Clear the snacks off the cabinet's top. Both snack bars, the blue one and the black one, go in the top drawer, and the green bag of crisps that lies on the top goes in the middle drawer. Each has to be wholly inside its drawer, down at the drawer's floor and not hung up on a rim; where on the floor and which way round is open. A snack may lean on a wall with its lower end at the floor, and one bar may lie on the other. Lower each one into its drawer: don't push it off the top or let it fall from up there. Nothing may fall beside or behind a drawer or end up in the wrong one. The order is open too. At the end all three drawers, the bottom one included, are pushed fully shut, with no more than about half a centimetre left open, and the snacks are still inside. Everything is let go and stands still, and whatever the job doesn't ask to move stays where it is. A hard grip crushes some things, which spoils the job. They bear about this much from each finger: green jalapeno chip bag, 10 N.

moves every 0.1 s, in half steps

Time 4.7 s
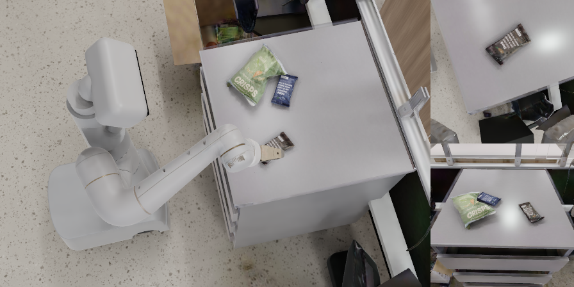C571 R527894374528594520404528503169e417860344

R482520496502516499460
R465540493503532498460
R453544487502536496460
R453544487502536496460
R452544488500536497460
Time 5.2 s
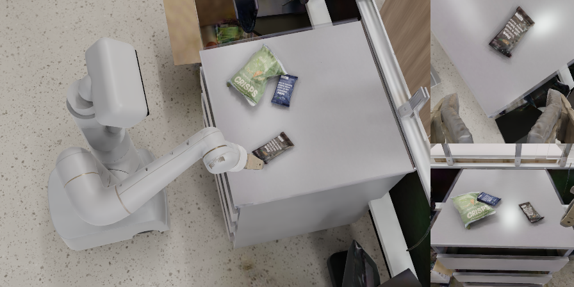C571 R519905372535593513410530532099e402860344

R453544490500534497460
R454544491502534496460
R455544488502536496460
R453544487502536496460
R455546488502536496460
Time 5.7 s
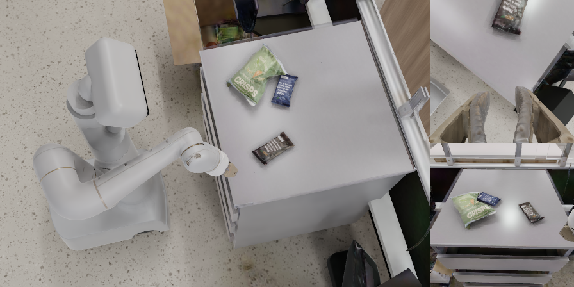C571 R508917369541591503427531561022e386860348

R455548488502536496469
R456550490502534496487
R459556490504532495500
R461560491506528495500
R470546492503520498500
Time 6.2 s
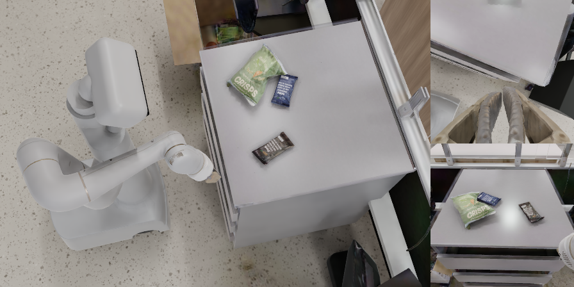C571 R498931367544590495449530581000e374861353

R478548494506516495500
R482562496510514493500
R477570492511516495500
R486542498508510497500
R492544499508504497500
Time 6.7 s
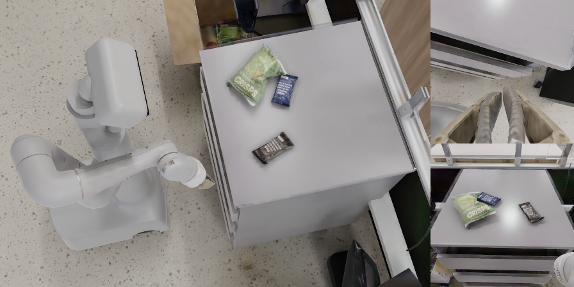C571 R495944366548588497460525588000e370862356

R497560502514502492500
R492574496515502494500
R495548496508502497500
R496550498509500496500
R498564501514498492500
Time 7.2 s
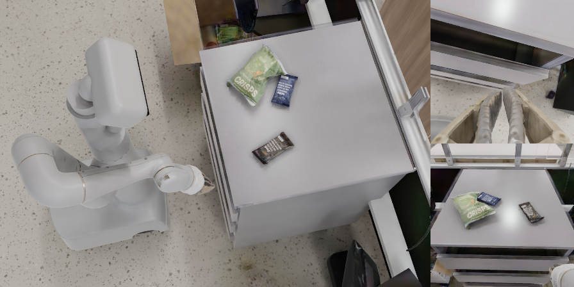C571 R495958366555583507462517591000e372861357

R495578496515500494500
R496550498509500499500
R493552497509500499500
R498564501514500492500
R490574497512500496500
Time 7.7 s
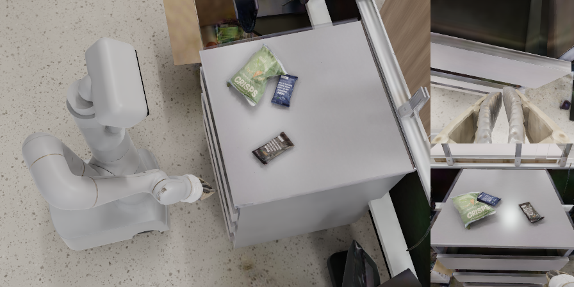C571 R495972366560578516462510592000e380860355

R492554499510502500500
R496530498510504500500
R498544497513502498500
R501564502515500494500
R496580498523504494500
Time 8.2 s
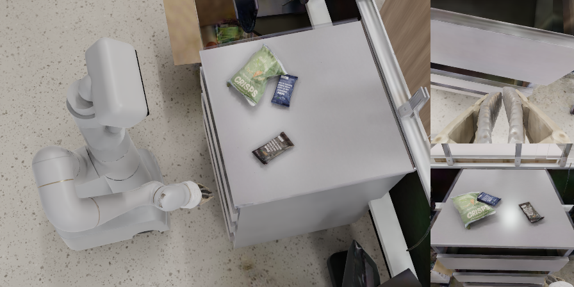C571 R494985366563575522462505592000e384870342

R497552502519504496500
R499550506518502494500
R502560503516500491500
R498576504521502492500
R500548507516502495500
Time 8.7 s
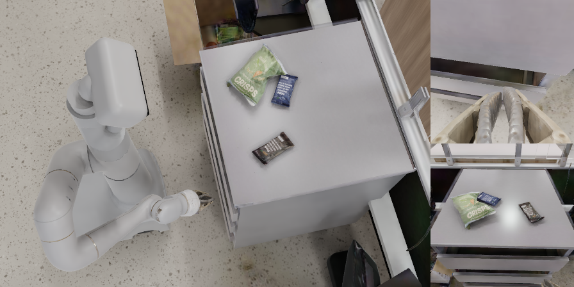C571 R494999366567567531462495593000e380898314

R507546510515500494500
R519556506515500489500
R519572509519500492500
R509548506512502496500
R526536508508502497500
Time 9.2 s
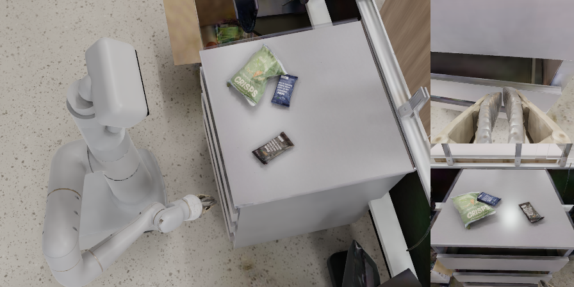C571 R498999366571559537462488592000e381925299

R549532514504500492500
R557538521506498491500
R558538522505498494500
R557538518
R538528515504500499500
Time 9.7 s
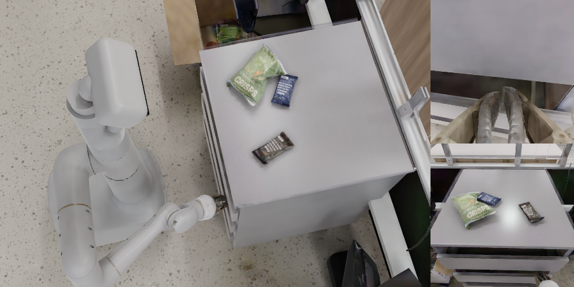C571 R512999369574554539461489591000e391947292

R529524513
R530524508
R530524511
R515516507
R512512506
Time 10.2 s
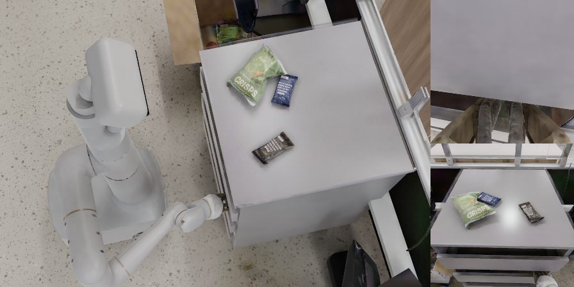C571 R518999371575554539461488591000e398955291

R515514504
R514514505
R511512505
R510510503
R510510503
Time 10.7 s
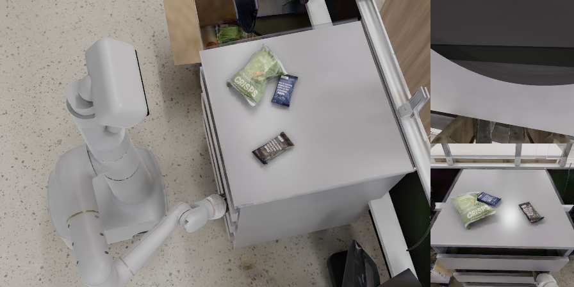C571 R521999372575554539461488591000e401959290

R510510503
R508510504
R505508504
R501504502
hold
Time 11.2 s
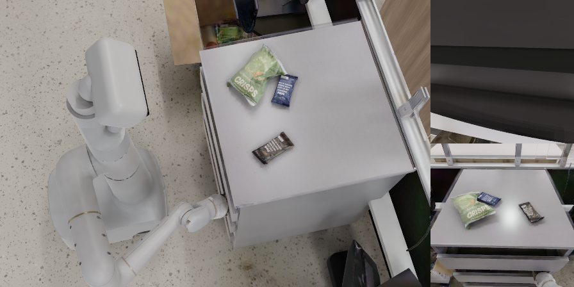C571 R523999372575554539461488591000e403960290

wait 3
R497506500
R496510498
R494512499
R497506500
R496506498
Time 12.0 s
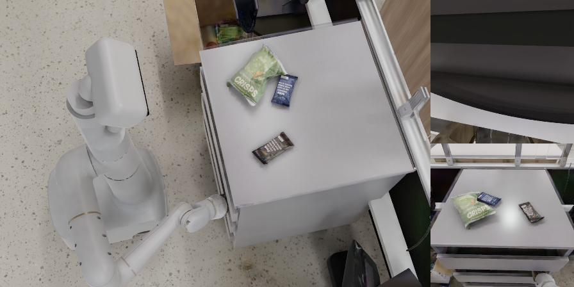C571 R522999372574554539461488591000e402962290

R493508497
R493510497
R496506498
R494506499
R494508499
